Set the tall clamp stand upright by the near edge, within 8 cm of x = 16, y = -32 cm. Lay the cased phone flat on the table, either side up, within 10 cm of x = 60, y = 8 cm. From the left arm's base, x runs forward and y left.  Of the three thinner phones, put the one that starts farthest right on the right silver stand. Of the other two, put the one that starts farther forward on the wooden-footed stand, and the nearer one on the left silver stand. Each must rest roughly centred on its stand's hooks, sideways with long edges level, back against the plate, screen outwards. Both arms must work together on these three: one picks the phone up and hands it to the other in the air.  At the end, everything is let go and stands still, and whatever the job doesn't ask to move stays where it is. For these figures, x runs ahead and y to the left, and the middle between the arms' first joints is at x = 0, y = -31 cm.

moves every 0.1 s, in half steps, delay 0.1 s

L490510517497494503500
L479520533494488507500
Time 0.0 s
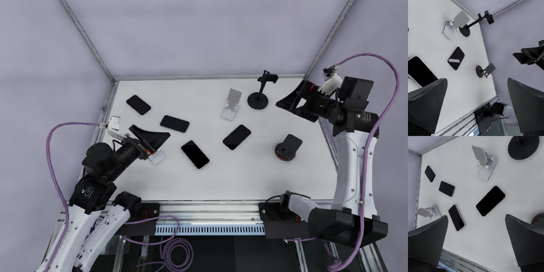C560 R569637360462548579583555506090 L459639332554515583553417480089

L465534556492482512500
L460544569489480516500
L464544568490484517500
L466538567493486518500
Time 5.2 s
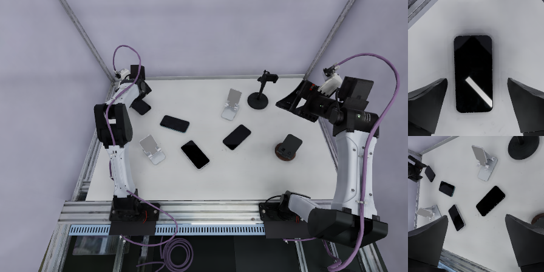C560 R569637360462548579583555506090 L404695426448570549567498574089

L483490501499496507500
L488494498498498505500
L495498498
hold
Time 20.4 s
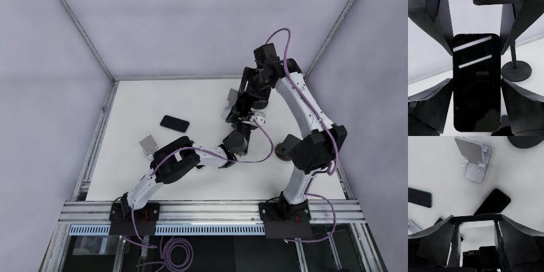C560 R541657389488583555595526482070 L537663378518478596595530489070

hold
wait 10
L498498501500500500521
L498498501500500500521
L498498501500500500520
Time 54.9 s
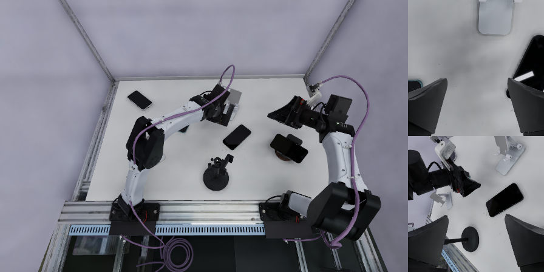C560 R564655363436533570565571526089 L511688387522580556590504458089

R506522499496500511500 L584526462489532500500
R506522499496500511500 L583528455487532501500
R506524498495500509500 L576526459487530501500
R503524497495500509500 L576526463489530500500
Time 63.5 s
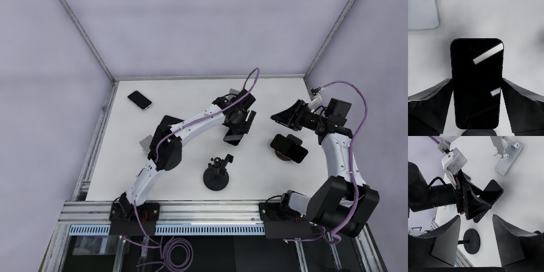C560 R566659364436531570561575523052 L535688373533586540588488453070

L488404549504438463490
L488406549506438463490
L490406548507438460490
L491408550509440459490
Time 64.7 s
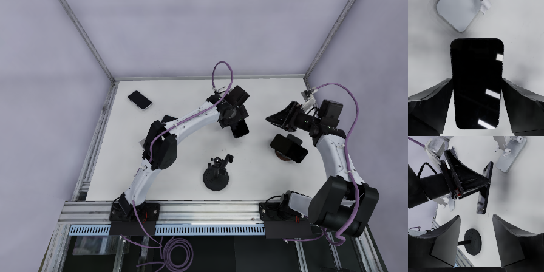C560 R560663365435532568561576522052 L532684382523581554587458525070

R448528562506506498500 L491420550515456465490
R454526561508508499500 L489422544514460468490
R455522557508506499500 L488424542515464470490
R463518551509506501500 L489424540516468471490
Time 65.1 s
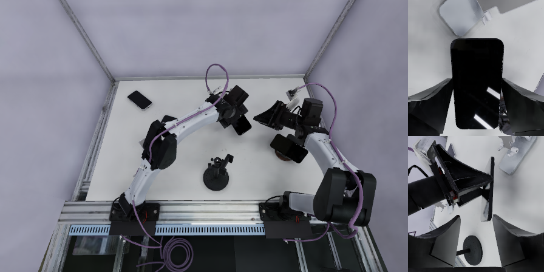C560 R551669370434534567561576522052 L532683384522579557578451539070

R472508547511506500500 L489424540515472474490
R476506541511506500500 L490424537516476476490
R480504535509506501500 L490422537517478478490
R480504530509504501500 L489424535517480479490
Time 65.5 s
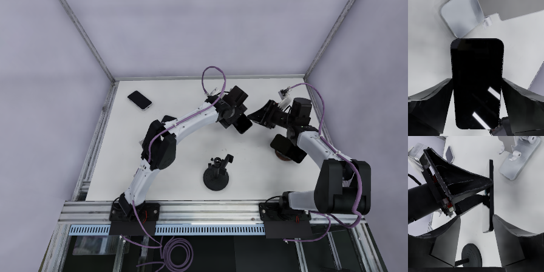C560 R546672374435533568562576522052 L531683385521578559572447545070

R483504527507504501500 L488426533516480482490
R484504524507502501500 L488426533516482482490
R481506521 L490424533516482482490
R480508519 L490424533516484482490
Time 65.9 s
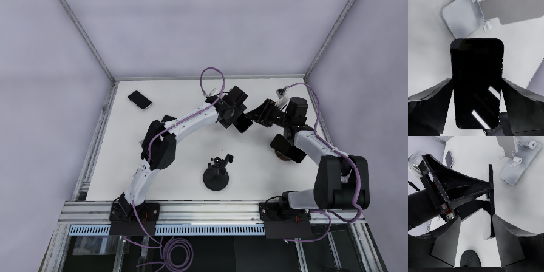C560 R544673377436532570562575522052 L531683386520578560569446548070

R482508514 L492424532516484482490
R484508509 L493424529516486482490
R487506506 L495424528516488482490
R488506503 L495424528516488482490
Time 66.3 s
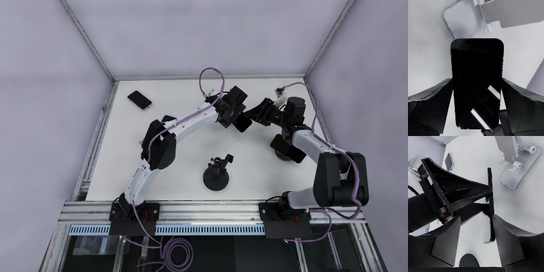C560 R543673379437531571562575523052 L530683386518578560567445550070

R488508503 L497426528517490484490
R487510501 L500434526515492485490
R491508499 L501458517511496491490
L501496506
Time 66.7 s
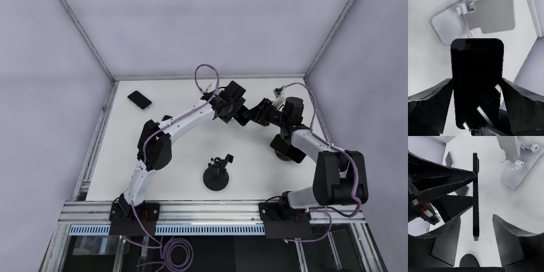C560 R542674379436531570562575523052 L530672390522571567560436549070

R499494503 L501524497496502506490
R499492503 L499534494493502509490
R499492503 L499534494493502509490
R501494502 L499532494493502509490
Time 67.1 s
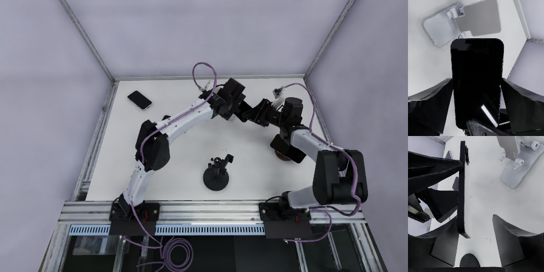C560 R542675379436532570562576522052 L530669391523569569558433547070

R501494502 L500532496494502507490
R501496502 L502526495496502506490
L503514497
L503504497
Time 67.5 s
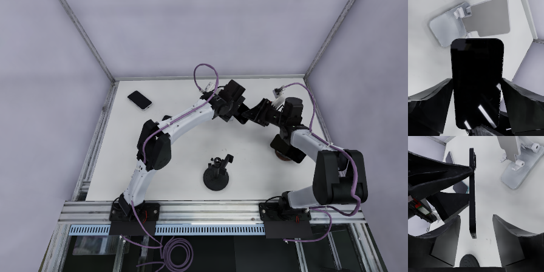C560 R541674379436531570562575523052 L530673390521571567559436549070

hold
hold
hold
R500496500500500500460
R498496501500500500460
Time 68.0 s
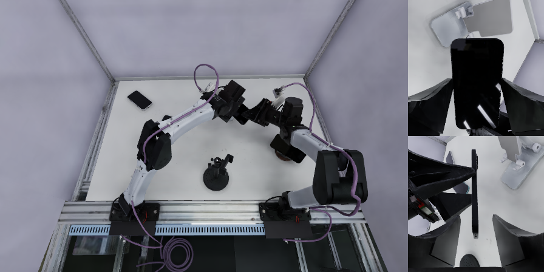C560 R541674379436531570561575523041 L529674390520571567560437549070

R498496501500500500460
R498496501500500500486
R498496501500502500493
R500496500499502498493
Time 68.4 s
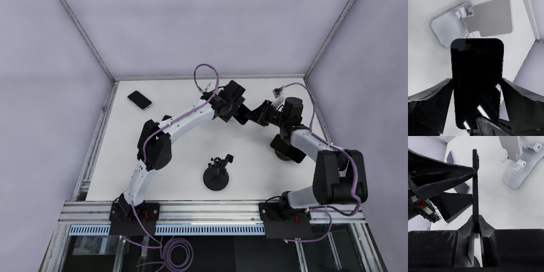C560 R541674379435530570561576524007 L529674390520571567560437549070

R500496500499502498493
hold
hold
hold
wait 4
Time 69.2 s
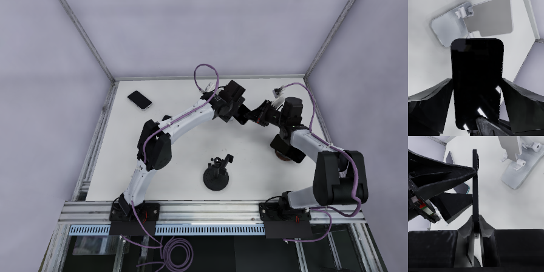C560 R541674379436531571562575522007 L529674390520571567560437549070

hold
hold
L499498503500500500521
L500498500500500500521
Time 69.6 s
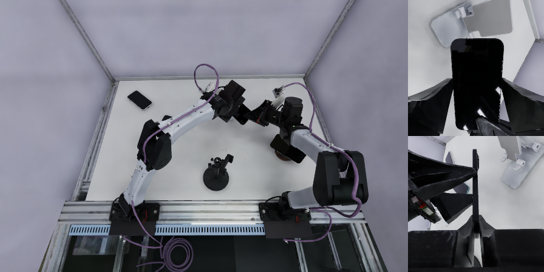C560 R541674379436531571562575522007 L530674390521571567560437549070

L500498500500500500520
R500492504 L498504496
R501490506507498501493 L497506497
R501490506507498501493 L497506497
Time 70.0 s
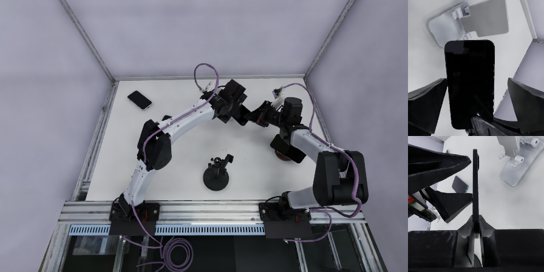C560 R541675378437533570562576520007 L530672391521570568559436548090

R500490504507498501493 L497506497
R498492512508494499493 L486490488
R499494518510492498493 L474474481
R498496527511486495493 L449462472493500503500
R499500533512482493493 L424452465489498505500
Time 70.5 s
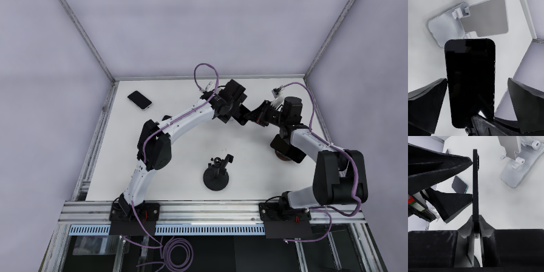C560 R541675379436533569563574523007 L530672390521570568559436548090

R500500530512482493493 L421456462488498507500
R501502528510480493493 L408486472478496509500
R504506524509480492493 L401524477469496513500
R502508525508478492493 L394558476460498517500
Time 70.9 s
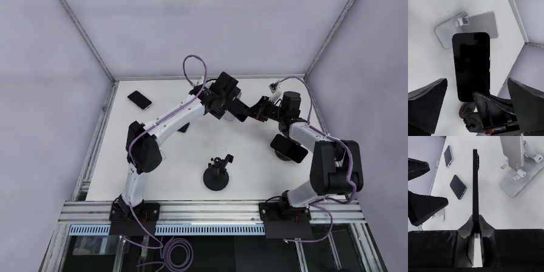C560 R540674384431531566563570533007 L520661389519570568557435550090

R503510516504484494493 L412562473461500515500
R502514514504484494493 L415558469459500511500
R502516514505482496493 L420550467459500507500
R502514521505480496493 L412554468457498506500
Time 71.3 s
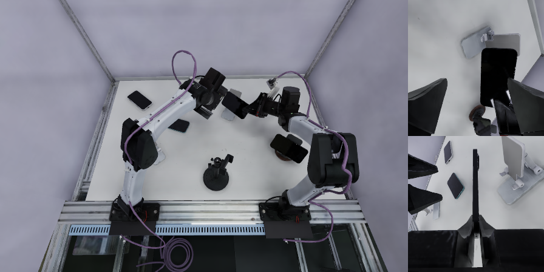C560 R540675389427530561563565543007 L507668391512581558559447562090

R504514515503484497493 L426546469461498506500
R506514515503482497493 L423550468460496504500
R504512514505480496493 L425554467458498503500
R502514521505478496493 L417562470452496501500
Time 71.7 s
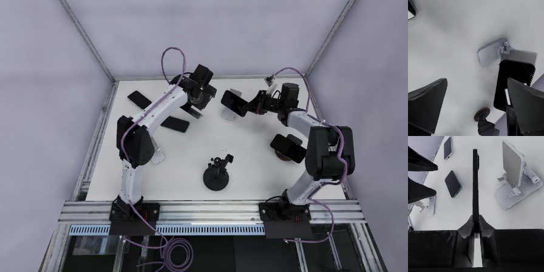C560 R540675392424530558562561549007 L496671392508587549556455569090

R503516512501484497493 L435556469460498502500
R502518510502482499493 L433564470457496501500
R505518511502482499493 L436572469454496498500
R504516520506478499493 L431580471450494495500
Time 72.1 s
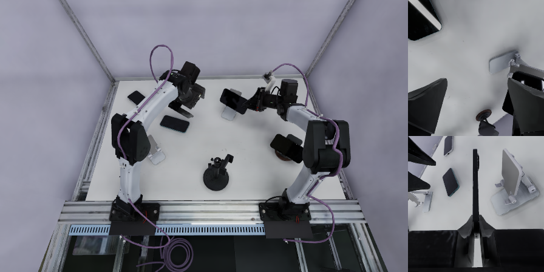C560 R540676396421529554559557557007 L485674393506592539553463577090

R505516522506478499493 L423582472447492492500
R504518520506476499493 L414576478448488490500
R503518516506476499493 L422566475450490489500
R502518514507476501493 L434558472452490486500
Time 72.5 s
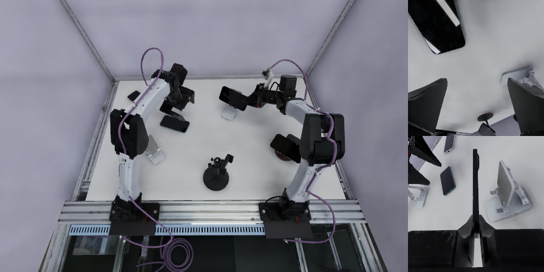C560 R540677403416527548555550567007 L470685395506598521545478587090

R502518510505478502493 L445552469454492485500
R502518506503480503493 L456546464458494483500
R503516503500484504493 L465540465461494484500
R504514498497486503493 L475534463466496486500
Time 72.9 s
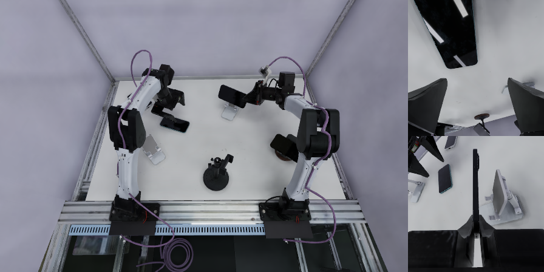C560 R540678406413525543550545574007 L460690397510599510539487591090

R503512497497488503493 L482528464468496487500
R505512496495488504493 L487526464471496488500
R504514494493490505493 L489524465473496488500
R504514494493490505493 L488522466473496488500
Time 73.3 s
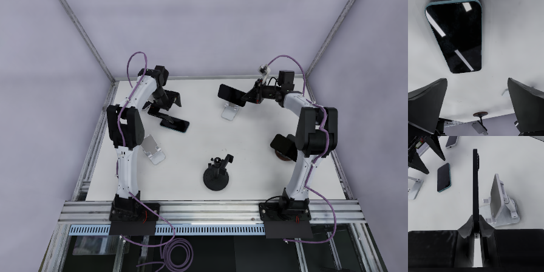C560 R540678408412524541548542577007 L457692397512599506537490592090

R505516491492490506493 L488522466474496490500
R506514493492490506493 L488522468474496490500
R505512491492492506493 L492520466476496489500
R504514489492494506493 L498518466476498491500
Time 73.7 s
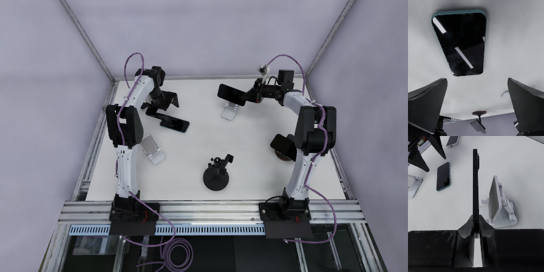C560 R540679409411524539545540579007 L454694398514599503535493593090

R505512487490494507493 L505514465479498492500
R503512486490494507493 L507514465479500492500
R503512486490494507493 L507514465479500492500
R503514488490496507493 L507514465479500492500
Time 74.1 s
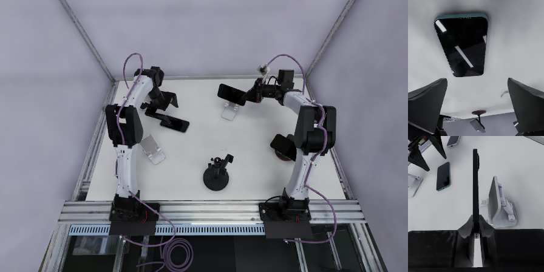C560 R540678409411523538545540580007 L454694397514599502535493593090

R504512489489496505493 L506514469482498493500
R502510490491498504493 L503508477487498495500
R501506493493498503493 L501502487494498496500
R498500496 L499500492
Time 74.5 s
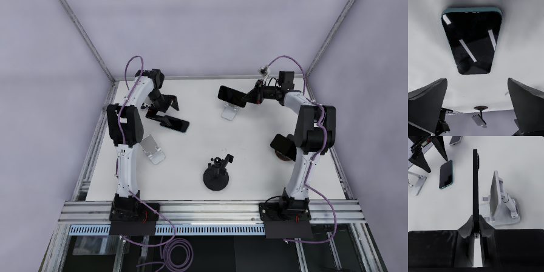C560 R541680408410523536543544579007 L455696394518598495535499594090

L498502496
L498502496
L498502496
hold
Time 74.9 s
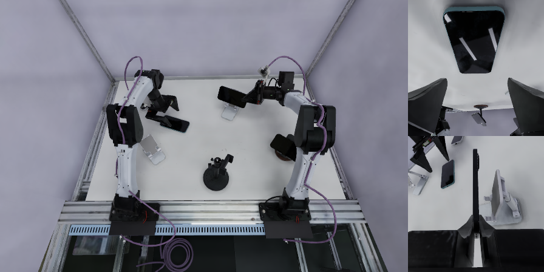C560 R541680407409522535542545579007 L455696394518598494535500594090

hold
L499496503
L499496503
L499494503
L500494504
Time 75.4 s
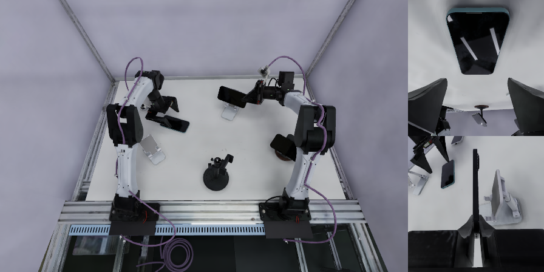C560 R541680407409522535542545579007 L455697393518598492535501594090

L501492506
L501492506
R507510512 L501506506
R512520523 L501522506
R515534524 L500536504
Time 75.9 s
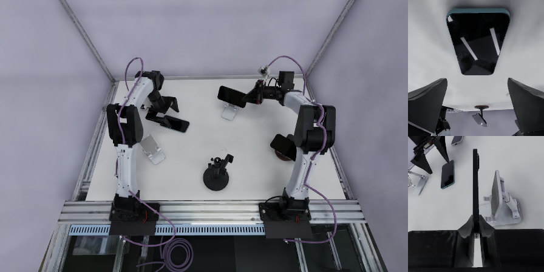C560 R541681409409522536542545579007 L455698393518598492535501594090

R513540516 L500538504
R509534507 L501528506
R503522501 L499524509
R499512498508498499493 L501522508
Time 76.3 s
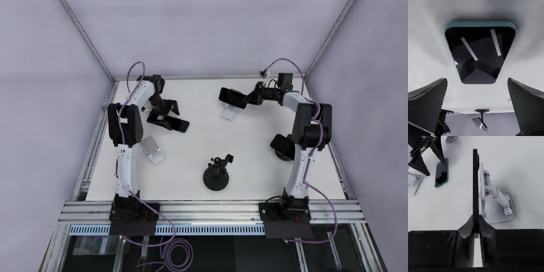C560 R543687411410524536543548576007 L455703393518598492535501594090

R498508496510498498493 L501522506
R498512494508498499493 L500522504
R498518490506498499493 L499522503
R496522486 L499522503
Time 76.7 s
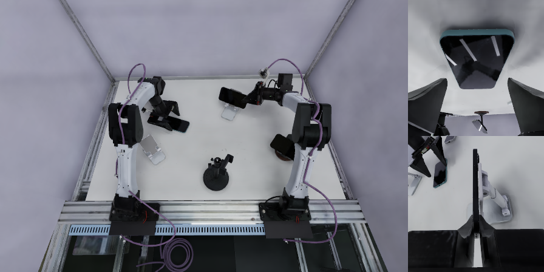C560 R543687412410523536543546578007 L455706393518598493535500594090

R496526485 L499520503
R496522486 L500520500
R497518488 L499518498
R497516488 L499514498
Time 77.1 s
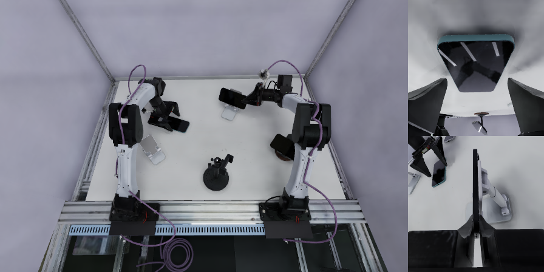C560 R543688412410522537543545578007 L455707393519598494535499594090

R496516486 L500510500
R496518486 L499510498
R497514488 L499510498
R497506493 L499510498
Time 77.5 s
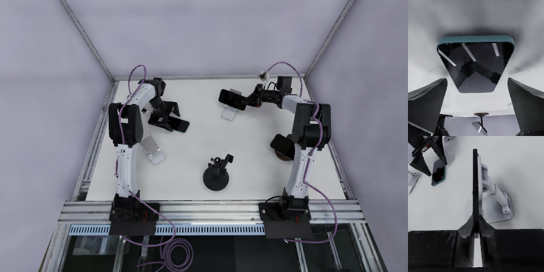C560 R543690410410523536543546578007 L455707394519598495535499594090

L499510498
R497496499 L499510498
R498496501 L499510498
R500496500 L499510498
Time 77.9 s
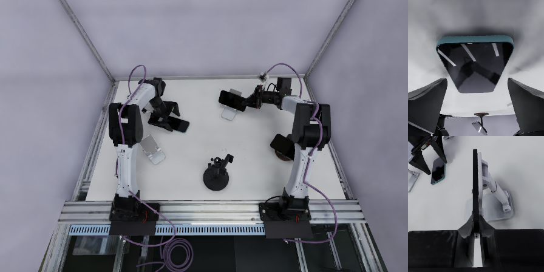C560 R543691410410523536543545578007 L455707394519598495535498594090

R500496500 L499510498
R500496500 L499508498
R500496500 L499508498
R500496500 L499504498
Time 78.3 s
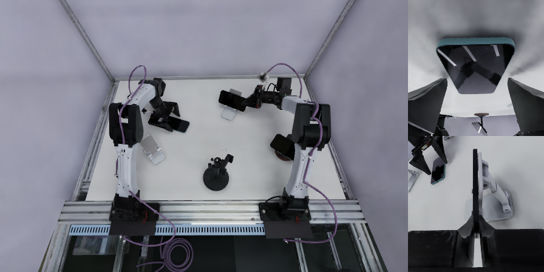C560 R543691410409522536542545579007 L455708393519598494535499594090

R500496500
hold
hold
R500496500500500500540 L500498500500500500460
R500496500500500500540 L500498500500500500460
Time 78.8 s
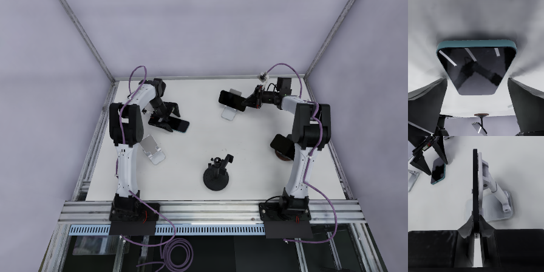C560 R543690410409522536542545579009 L455708393518598494535500594085

R500498500500502500540 L500500500500500500460
R502500504499504498540 L500498500500500500460
R502500504499504498540 L500498500500500500460
R503502503497504497529 L500498500500500500460
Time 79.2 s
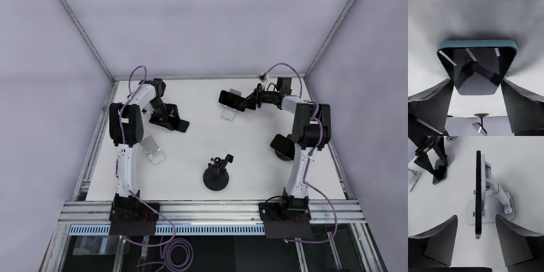C560 R542690410409521535541545580072 L455708393518598494535500594070

R503502503497504497506
R503502503
hold
hold
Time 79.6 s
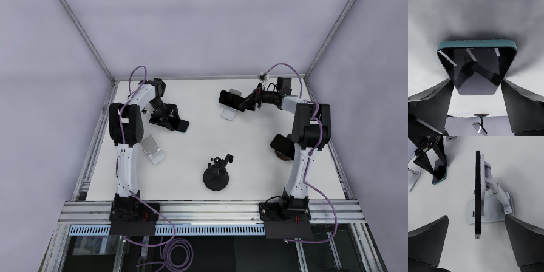C560 R542690410409522535541545579089 L455708393518598494535500594070

hold
hold
R500496500
R500494500
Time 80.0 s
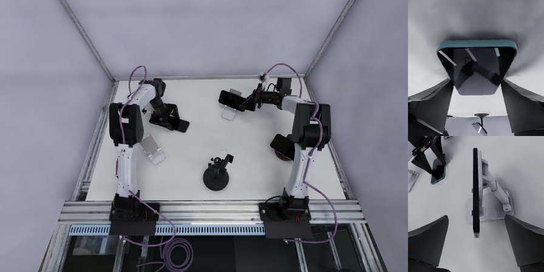C560 R543691410410523536543546578089 L455708393518598494535500594070

R501494502
hold
hold
hold
